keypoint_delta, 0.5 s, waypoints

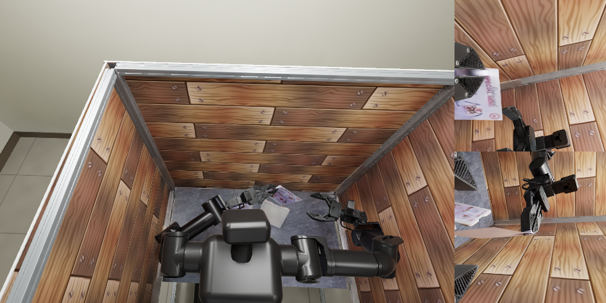R 421 1202 404, -91 17 37, 38 2 93, 92. L 258 1174 473, 94 4 34, 32 24 -92, 9. Camera 1630, 1 86 51, 100 -1 0

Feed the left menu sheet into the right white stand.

R503498491498492501504489508 L511503493500496495507502481
